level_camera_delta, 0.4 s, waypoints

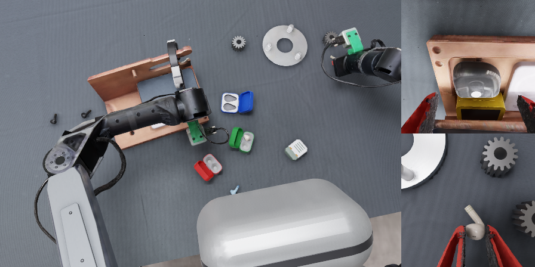R 397 971 460, -16 87 47, 95 0 33, 16. L -38 954 306, -9 96 25, -95 0 -32, 68. Camera 1024, 0 97 25, 100 0 0

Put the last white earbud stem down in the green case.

R433512458470523521484 L500500500500500500499
